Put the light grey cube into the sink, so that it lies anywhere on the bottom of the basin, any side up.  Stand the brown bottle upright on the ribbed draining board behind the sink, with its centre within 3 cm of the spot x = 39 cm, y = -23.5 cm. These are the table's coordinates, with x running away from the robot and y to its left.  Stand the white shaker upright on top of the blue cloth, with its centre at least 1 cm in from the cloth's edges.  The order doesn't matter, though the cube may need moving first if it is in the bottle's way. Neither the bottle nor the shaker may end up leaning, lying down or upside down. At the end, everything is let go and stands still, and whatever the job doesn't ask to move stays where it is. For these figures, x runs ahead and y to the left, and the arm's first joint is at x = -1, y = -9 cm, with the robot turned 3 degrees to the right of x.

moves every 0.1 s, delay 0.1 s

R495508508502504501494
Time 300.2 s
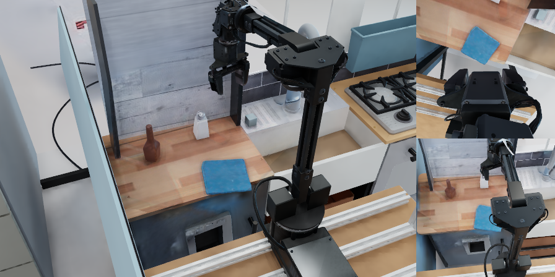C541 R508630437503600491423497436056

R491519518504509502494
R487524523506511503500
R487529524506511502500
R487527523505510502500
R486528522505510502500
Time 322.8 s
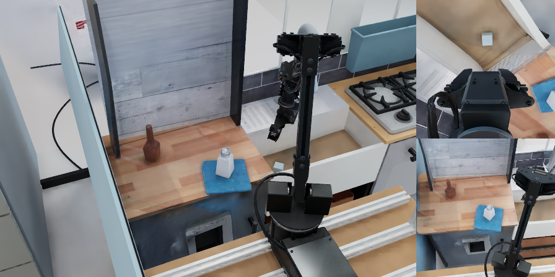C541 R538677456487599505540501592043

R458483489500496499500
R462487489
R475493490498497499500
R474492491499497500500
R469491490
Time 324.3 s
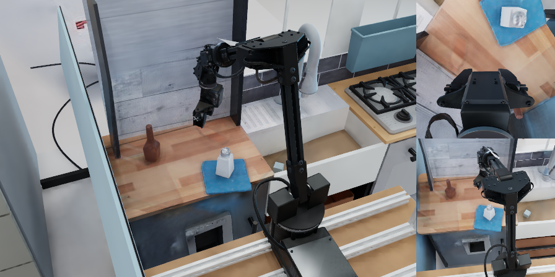C541 R494659446491600501539503592043

R474493493499497498500
R469492492498499497500
R463492492499498497500
R473496491499497498500
R475498492499498497500
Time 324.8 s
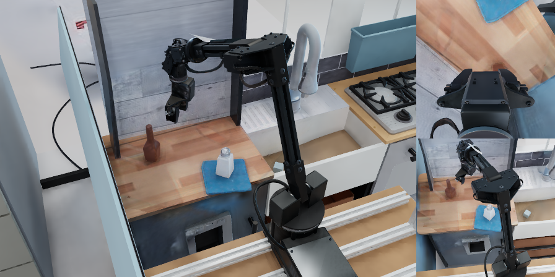C541 R481655444493600500538503592043

R475498493499500496500
R474498493499498497500
R481500492499498498500
R485503494
R488505495
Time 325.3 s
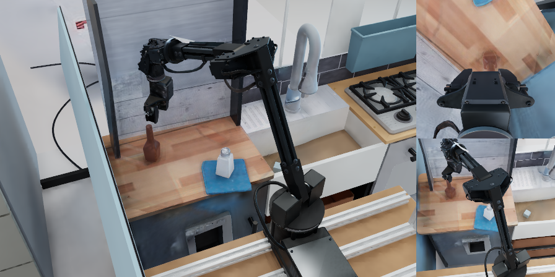C541 R469653442496600499537502593043

R488506494499499498500
R489505495499498497500
R492504495
R496506496
R498508496
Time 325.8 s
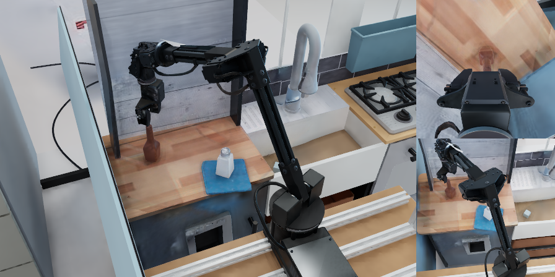C541 R465654441498600498536502593043

R498508497
R498510497
R498507497
R498505496
R499502496
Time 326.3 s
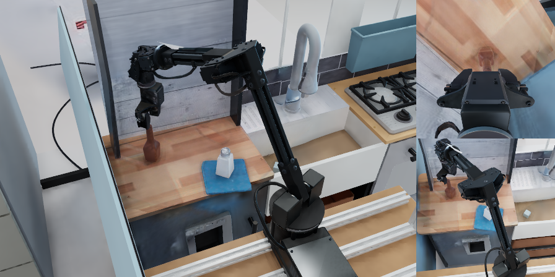C541 R465657441498600498536502593043

R499503496
R498502497
R499502497
R499501497
hold
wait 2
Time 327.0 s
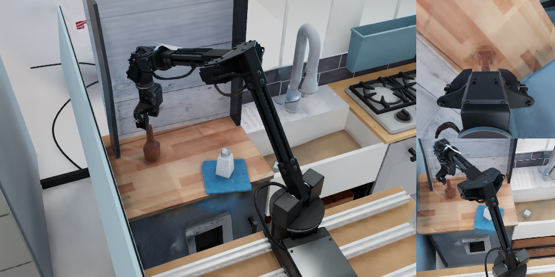C541 R464657441498600499536502593043

hold
R501509500
R501516500
R502522499
R501524498
R501518498
R501513498
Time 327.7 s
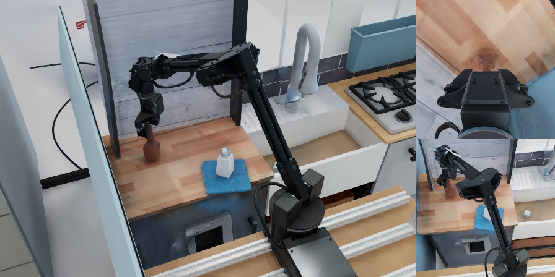C541 R464664441498600499536501593043

R501508498499500500460
R501504499499500500460
R501502499499500499473
R500501499499500500485
R500502499499500500486
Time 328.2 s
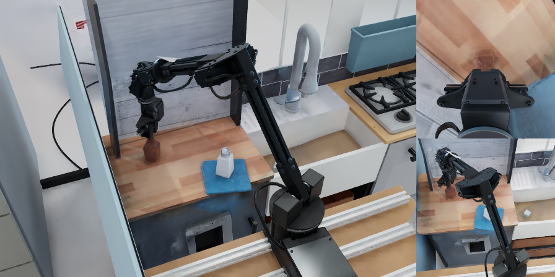C541 R464667441498600499536501593015

R501502499499500499486
R499491500
R498483500
R500474499
R498465502
R497472503502500503490
R497486503503500503490
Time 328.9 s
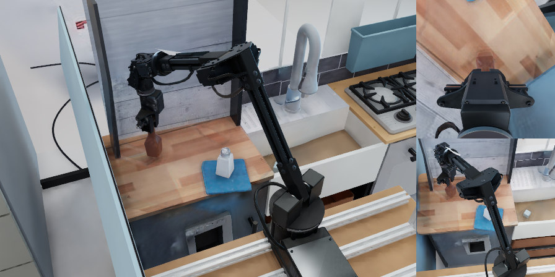C541 R465660440501600496536503593015

R499494502
R500496501
R499495502
R499496502
R499496501
R500497501
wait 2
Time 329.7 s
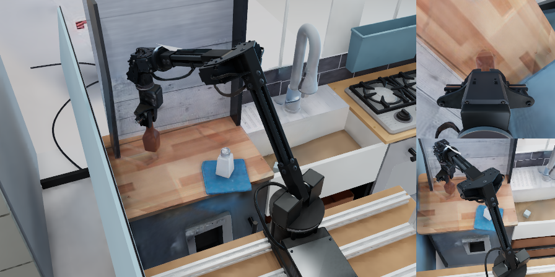C541 R465657440500600497536503593015

hold
R511500502
R522500505
R531500506
R539502509
R540502510
R539501510
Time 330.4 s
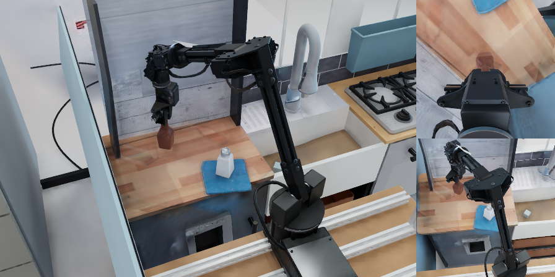C541 R475657442499600498535502594015

R540502509
R540502509
R526501506
R526501506
R533502506
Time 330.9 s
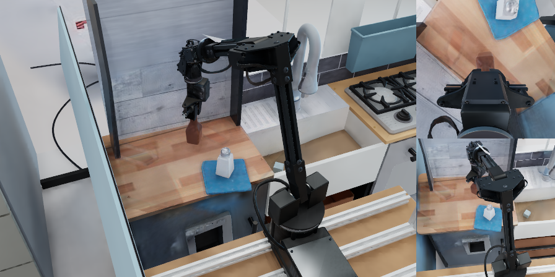C541 R490657446498600498536502593015

R539502508
R528502507499503499490
R527502506
R533503506
R539503507
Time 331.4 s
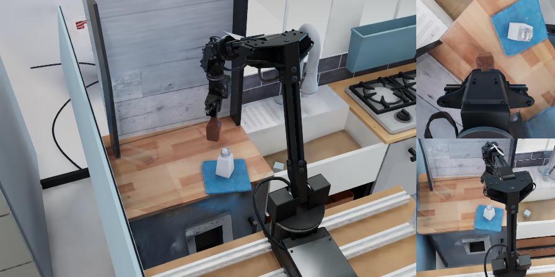C541 R503657450498600498535503594015

R543502510
R541503509
R540503508
R539504512
R537505516
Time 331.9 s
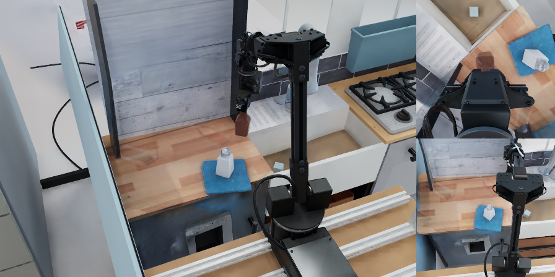C541 R521658455498600498535502594015

R534506516
R525504524
R519503531
R514505528
R509508525
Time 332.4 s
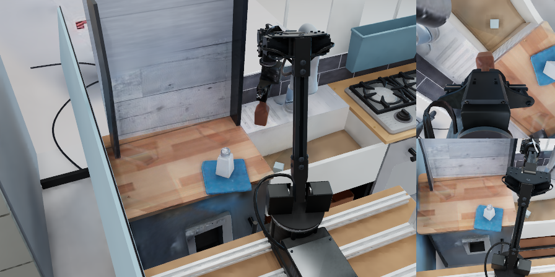C541 R532658465498600499536501593015

R505509523
R504509521
R503507512
R504509508
R503512505
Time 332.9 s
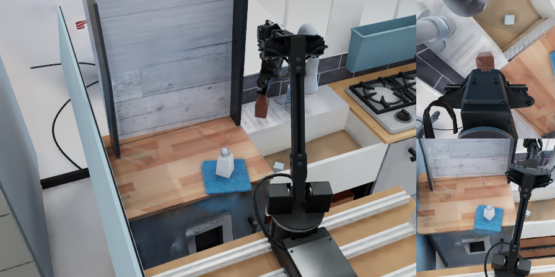C541 R533661476498600499536501593015

R503512504
R503511503
R502507503
R503506502
R503508502
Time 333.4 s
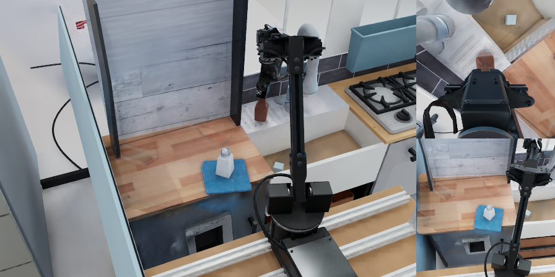C541 R533665477498600497536503593015

R503510501
R503510500
R503507499
R502504499
R503504500
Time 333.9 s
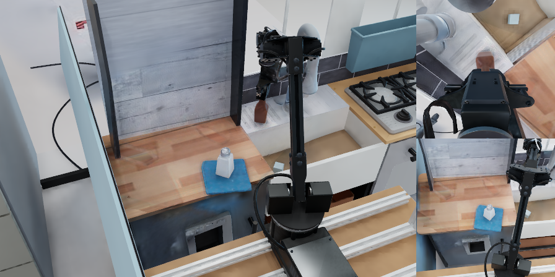C541 R533666478498600498536502593015

R503504500
R502504500
R502503499
R502503500
R502502500
R502502500
R501502499
hold
R501502499
hold
R501501500500500500514
R501500500500500500513
R501501499500500500510
R499496501
R498495501
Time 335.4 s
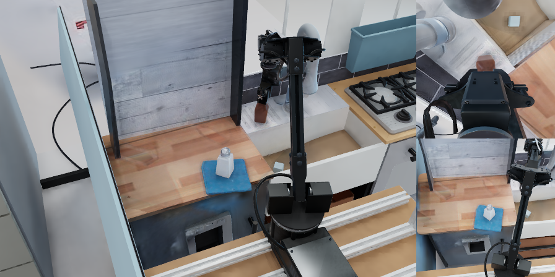C541 R535669478499600497537503593027

R498497501
R498497500
R498488501501500500515
R498480500500499500515
R499470500500500500508
R499465500
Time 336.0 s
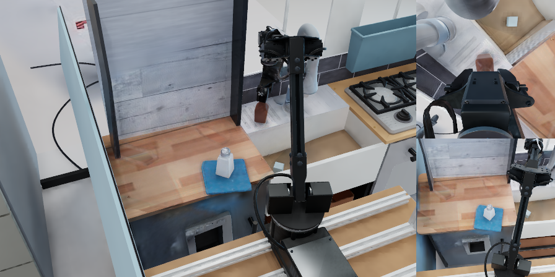C541 R535664477499600497537504593041

R500460498
R501459494
R501466494501500500515
R502474495501500500515
R502487497501500500508
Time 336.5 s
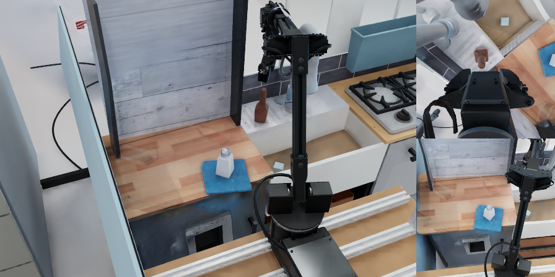C541 R534648476498600497536503593048

R502495500
R502498500
hold
hold
hold
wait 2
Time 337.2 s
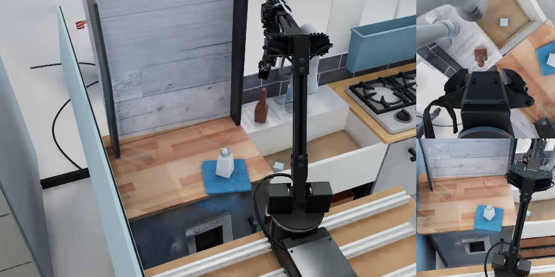C541 R535645475499600498536502593056

hold
hold
hold
hold
hold
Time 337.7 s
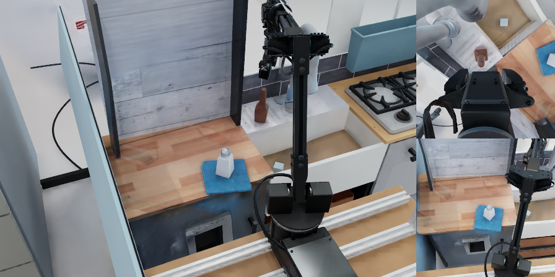C541 R535645475499600498536502593056

hold
hold
hold
hold
hold
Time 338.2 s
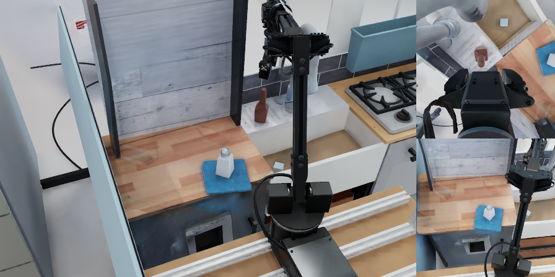C541 R535645475499600498536502593056

done
